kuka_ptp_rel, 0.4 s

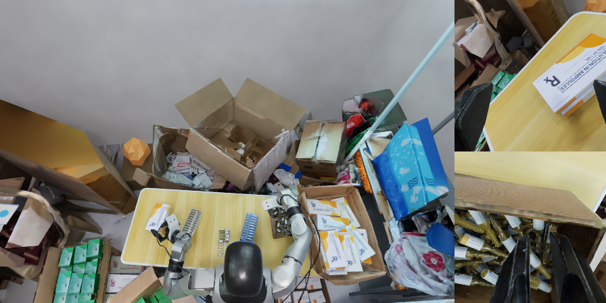R joints -85 -45 96 48 18 -7 64, 371 -185 105, 8 4 -100, 95 29 9, 14. L joints 2 42 15 -31 -56 59 72, 235 382 144, 46 81 -36, 66 -58 -48, 81. Camera -87 45 1249, 57 3 -82, 5 -100 0

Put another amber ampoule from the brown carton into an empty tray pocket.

R: PTP_REL {A1 2.53, A2 3.07, A3 0.16, A4 4.62, A5 -0.46, A6 -2.02, A7 -1.73}
R: GRIP(13.2)
L: GRIP(82.1)
